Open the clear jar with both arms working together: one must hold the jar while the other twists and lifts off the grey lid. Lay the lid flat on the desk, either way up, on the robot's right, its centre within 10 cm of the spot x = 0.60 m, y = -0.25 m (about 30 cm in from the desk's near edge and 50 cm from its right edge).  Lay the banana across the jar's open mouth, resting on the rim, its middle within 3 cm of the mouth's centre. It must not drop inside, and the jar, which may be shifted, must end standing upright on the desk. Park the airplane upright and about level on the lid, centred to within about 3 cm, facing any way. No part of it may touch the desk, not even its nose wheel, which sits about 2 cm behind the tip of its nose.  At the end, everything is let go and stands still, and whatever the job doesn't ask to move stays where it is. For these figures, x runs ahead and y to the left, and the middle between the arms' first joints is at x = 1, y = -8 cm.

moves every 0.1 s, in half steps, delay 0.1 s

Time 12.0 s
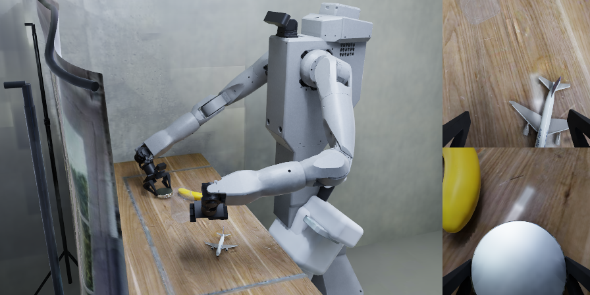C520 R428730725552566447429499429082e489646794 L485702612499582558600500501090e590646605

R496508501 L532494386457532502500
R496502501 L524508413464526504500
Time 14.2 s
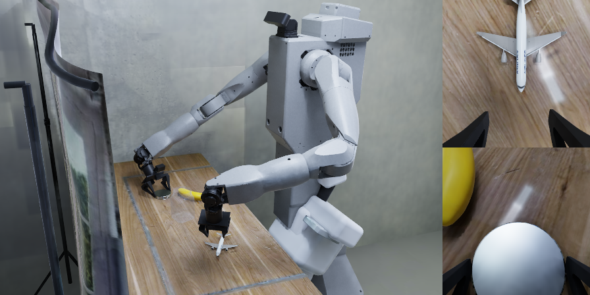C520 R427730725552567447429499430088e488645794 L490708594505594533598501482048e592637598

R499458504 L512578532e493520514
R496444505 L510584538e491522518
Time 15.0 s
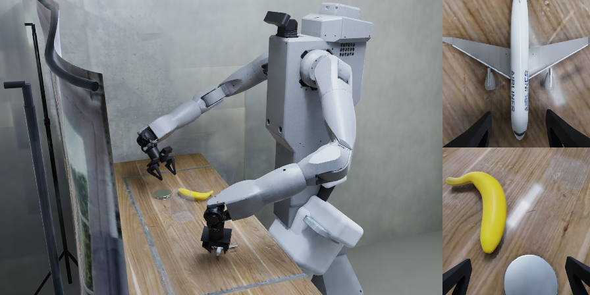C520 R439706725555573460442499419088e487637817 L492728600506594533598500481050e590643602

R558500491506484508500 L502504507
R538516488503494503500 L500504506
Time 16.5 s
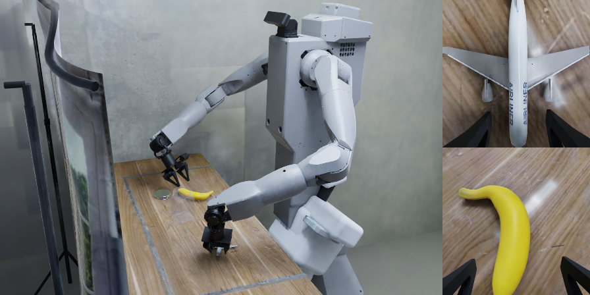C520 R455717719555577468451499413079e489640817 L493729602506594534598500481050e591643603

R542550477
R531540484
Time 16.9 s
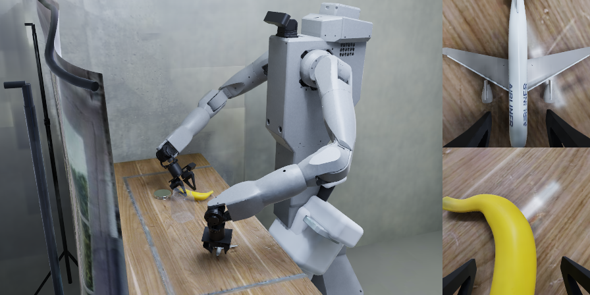C520 R462726715556577468452499412079e492644814 L493729602506594533598500481050e591643603

R512518491
R506510494
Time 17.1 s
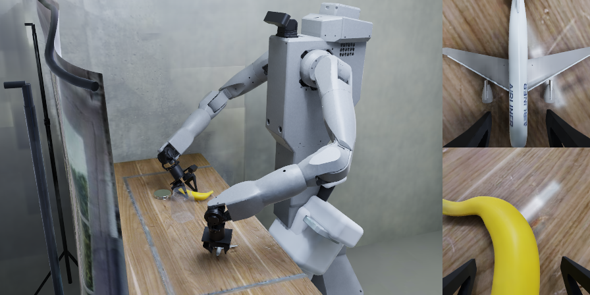C520 R463727715556577468452499412079e492645813 L493729602506594533598500481050e591643603

R503504497
hold
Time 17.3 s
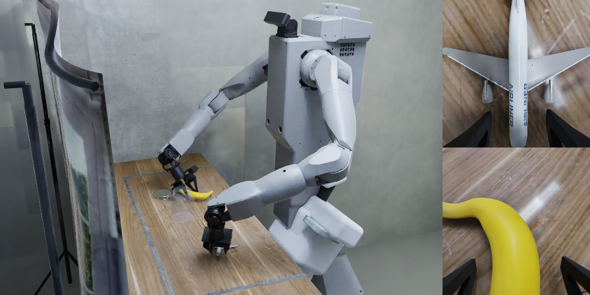C520 R464727715556577468452499412079e492645813 L493729602506594533598500481050e591643603

hold
hold
R500502500500500500460 L499500502500500500460
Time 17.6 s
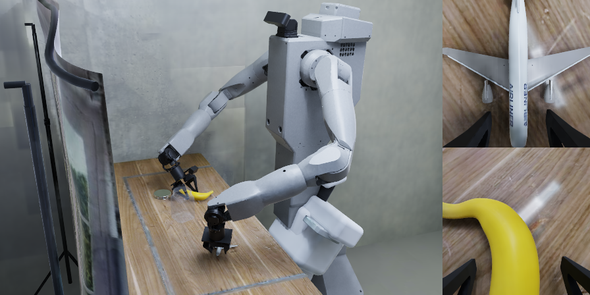C520 R463727714556577468452499412079e492645813 L493729602506594533598500481050e591643603

R500502500500500500460 L500500500500500500460
R500500500500500500460 L498500499500500500473
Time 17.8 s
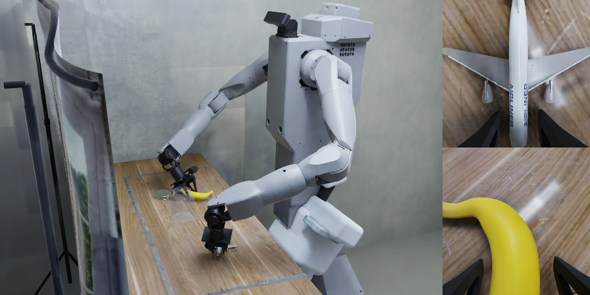C520 R463727715556577468452499412045e492645813 L493729603506594533598500481015e591643603

R503500499498500499479 L500500500500500500493
R502500501498500499486 L500498500500500500493
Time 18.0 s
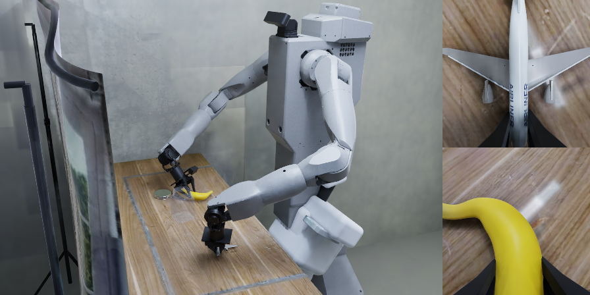C520 R463727715556577468452499412039e492645813 L493729603506594533598500481015e591643603

R502500501500500500486 L501498498500500500493
R502500501500500500486
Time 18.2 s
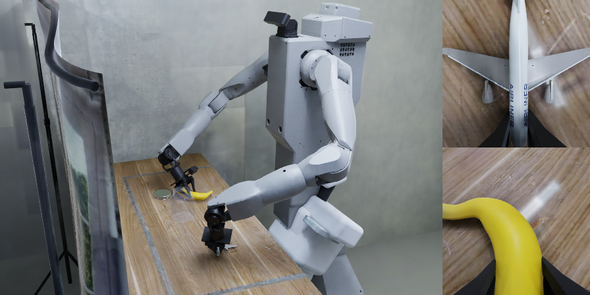C520 R463727715556577468452499412039e492645813 L493729603506594533598500481015e591643603

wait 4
R501484498
R499468497
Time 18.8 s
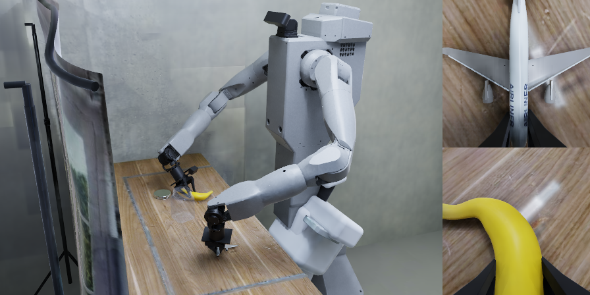C520 R464727714556577468452499413039e492645814 L493729603506594533598500481015e591643603

R495438490500508500490
R489416483500516500490
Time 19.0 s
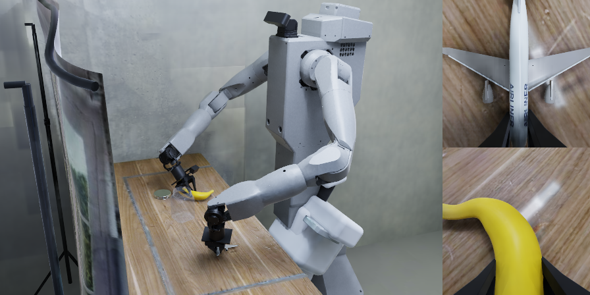C520 R466724714556576468450501414039e492644815 L493729603506594533598500481015e591643603

R479386463499530502490
R470368447499542502490
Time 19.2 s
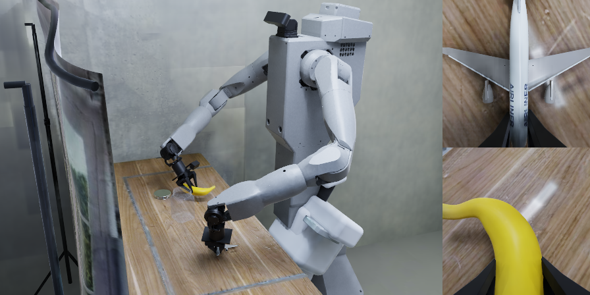C520 R463711709551576460437501422039e491641819 L493729603506594533598500481015e591643603

R473372433497548503490
R476388430499552502490e505500510
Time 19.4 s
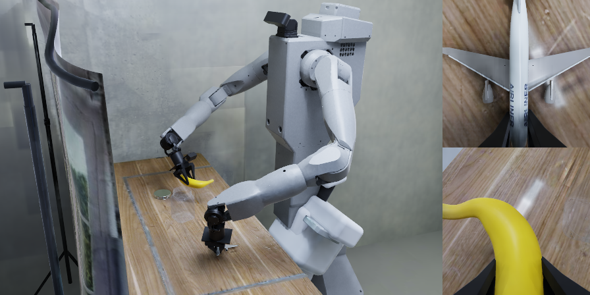C520 R459698702541577451424499436039e491640821 L493729603506594533598500481015e591643603

R480416429500554500490e512516496
R490442426499556497490
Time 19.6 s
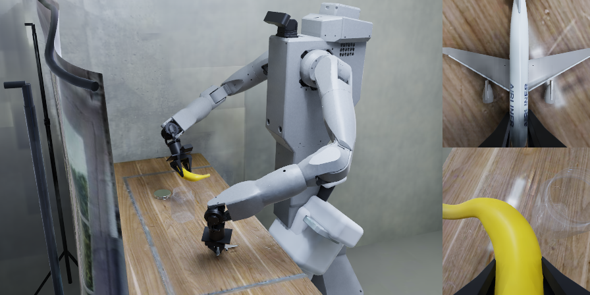C520 R455690697531577444414498449039e491640821 L493729603506594533598500481015e591643603

R498470423501556498490
R502480418499554497490
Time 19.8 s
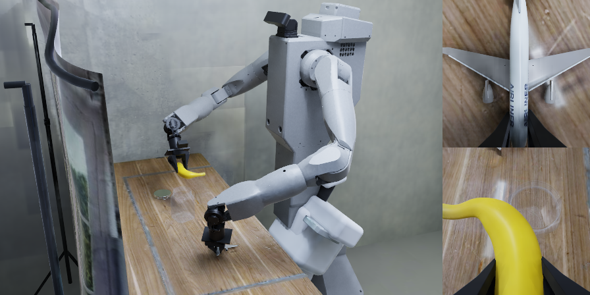C520 R453687690518577439405498470039e493644819 L493729603506594533598500481015e591643603

R499490419497552497490
R498494421497550497490
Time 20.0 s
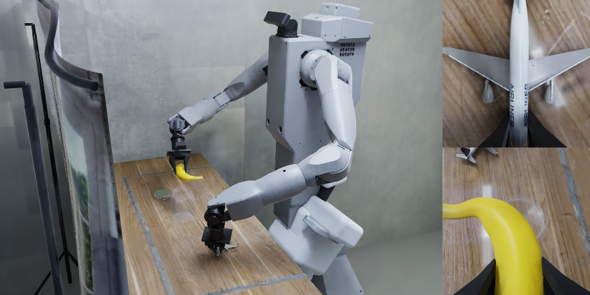C520 R451686682505577437401498490039e496650814 L493729603506594533598500481015e591643603

R503500431498542495490
R510504436498534495490
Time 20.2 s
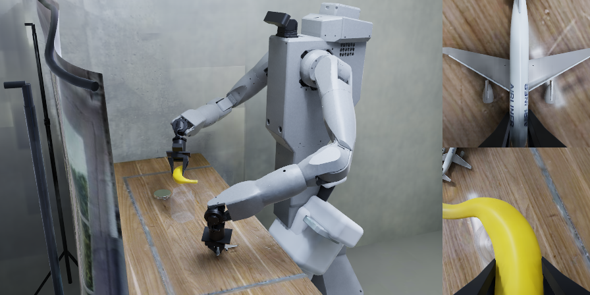C520 R450686676494577437400497507039e501656808 L493729603506594533598500481015e591643603

R510516455497522497490
R508524471497512497490
